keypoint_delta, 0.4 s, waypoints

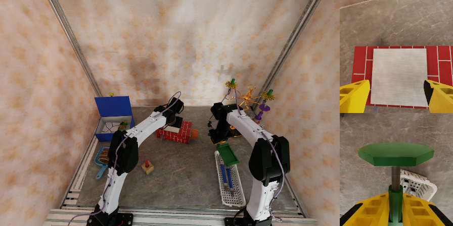R 250 694 436, 0 100 -2, 97 0 26, 14. L 3 680 576, 7 82 56, 97 7 -23, 69. Camera 823, -1 72 69, 100 1 0

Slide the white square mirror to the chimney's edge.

R499500500513500503487500496 L514503501518495493510506499
